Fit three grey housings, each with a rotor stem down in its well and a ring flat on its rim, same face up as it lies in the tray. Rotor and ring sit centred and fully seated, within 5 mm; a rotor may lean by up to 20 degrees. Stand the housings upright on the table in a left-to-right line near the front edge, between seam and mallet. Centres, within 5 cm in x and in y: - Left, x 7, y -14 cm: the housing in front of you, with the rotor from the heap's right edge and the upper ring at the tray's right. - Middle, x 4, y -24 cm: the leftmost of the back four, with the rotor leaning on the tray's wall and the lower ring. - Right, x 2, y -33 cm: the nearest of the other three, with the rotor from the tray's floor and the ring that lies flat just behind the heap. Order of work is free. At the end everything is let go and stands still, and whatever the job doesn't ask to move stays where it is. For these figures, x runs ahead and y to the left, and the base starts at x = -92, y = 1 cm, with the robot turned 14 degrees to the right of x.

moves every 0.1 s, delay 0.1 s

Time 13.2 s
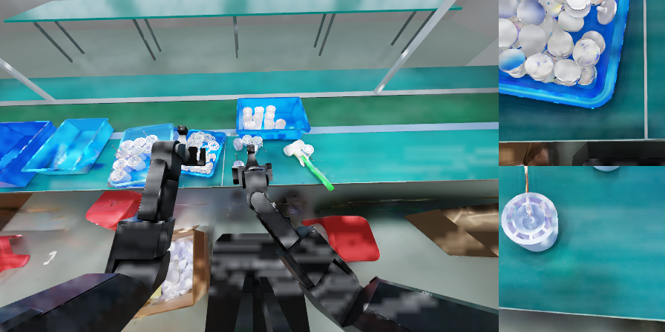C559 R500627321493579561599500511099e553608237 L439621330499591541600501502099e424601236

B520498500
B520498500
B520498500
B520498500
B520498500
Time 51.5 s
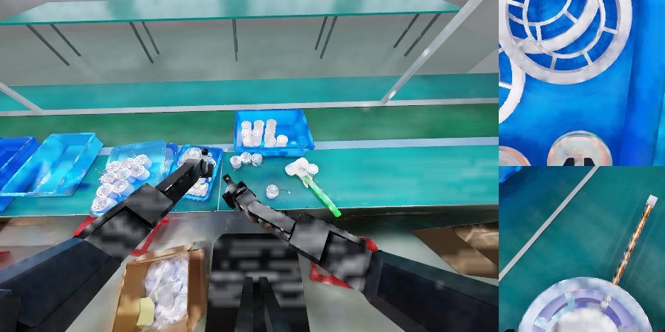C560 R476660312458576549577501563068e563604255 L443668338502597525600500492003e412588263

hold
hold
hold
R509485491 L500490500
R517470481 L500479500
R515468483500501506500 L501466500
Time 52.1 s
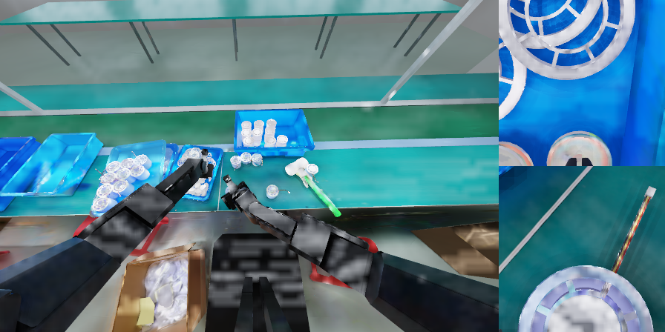C560 R478658309460578548577501563074e565604254 L443667338501597524600500493002e412588263

R511476492499503511500 L500459500
R507484498498504510500 L498464500503501499499
R510487501497506512496 L502476496502500491499
R510489501495507516500 L502484491500499484499
R514490502496508517495 L500488488499498483499
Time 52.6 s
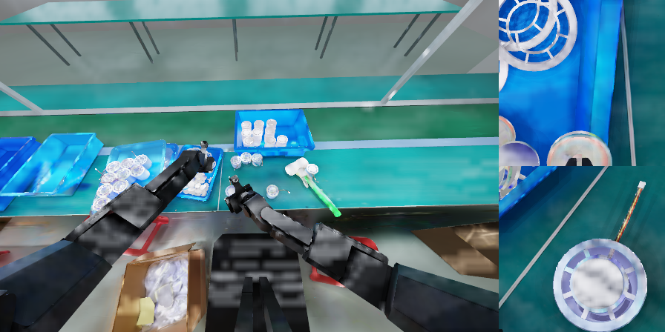C560 R481649304449572548579517559071e573605246 L449653337512596524599490491002e407586260

R514491503496509517500 L499488489499498483498
R514491503495509517500 L504487489500498482499
R513490502495508517500 L503488488500498482499
R514490503495508517495 L503489487500498482499
R515491503495509517495 L502489488500498483499e497505477
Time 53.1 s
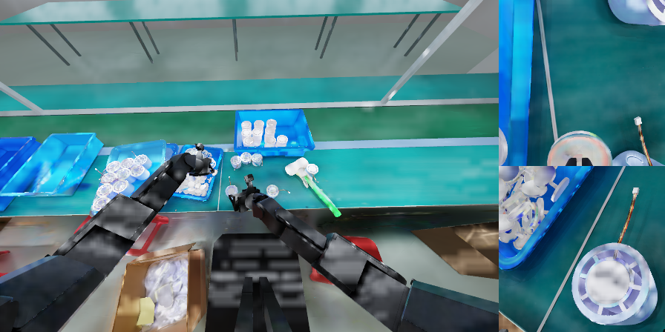C560 R484645303434558549575548546067e578605237 L456648332544587522590456493002e404588251

R515491503496509516495 L503488488500498483499e499506477
R515491503495508516500 L506489487499497481499
R515491503495508517500 L509491486499498481499
R516491505496509516500e502500479 L510492487498498482499
R515495502495508516494e500500479 L510493486498498481499
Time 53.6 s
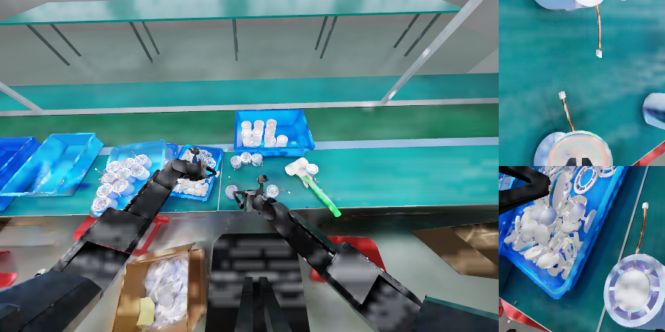C560 R487639303425539553561573532061e581605228 L461641326570567524570429494002e404590242

R514496502494509517494 L510494487498498481499
R511496502494509516495 L508496486497498482499
R510494503494509517500 L509495486498498482499
R509494502494508517500 L509494486498498481499
R510496502494508516500 L510495486498498481499
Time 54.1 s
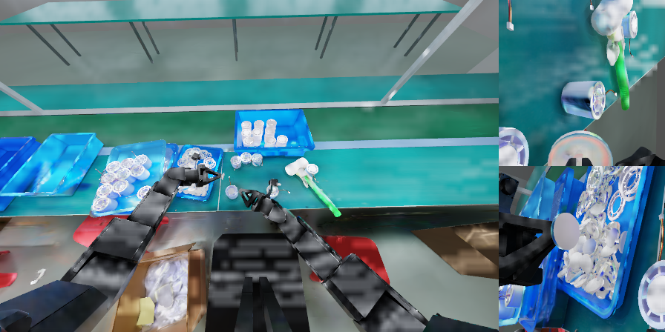C560 R492635302423521560538591517053e580605219 L468636320589539523541409496002e408594236

R511496502494509517494 L510496487498498482499
R510497502493509517494 L510495487497498481499
R508498502493508517495 L509496489497498481499
R506498504494508517500 L508498490498498482499
R501500507496505510500 L510501493498498489499
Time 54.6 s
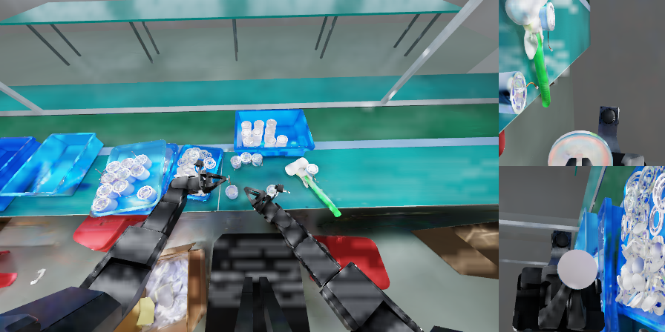C560 R495631303427503568509600504046e577605214 L475631314597507523507400498002e415598232

R497502508497501504500 L510504495498498497499
R497499510 L509500496
R498498511 L508498496e497499499
R497496512501500502500 L508497496e496498500
R497495513 L508498494
